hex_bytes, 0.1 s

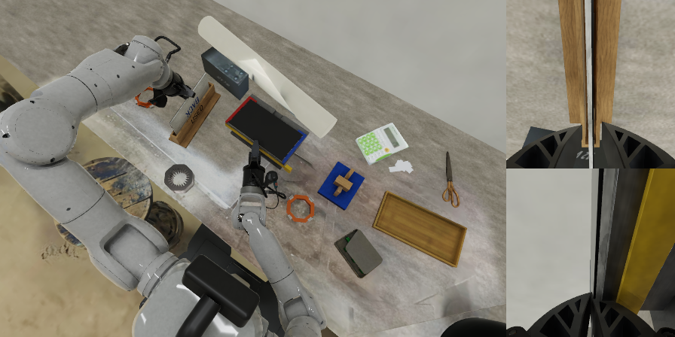R 3 858 399, 8 0 100, 0 100 0, 0. L -230 789 554, 16 94 30, -89 0 46, 24. Camera 954, 0 94 34, 100 0 0

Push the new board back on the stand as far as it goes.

7F67E7801800800800FFF800800800800800800BCB
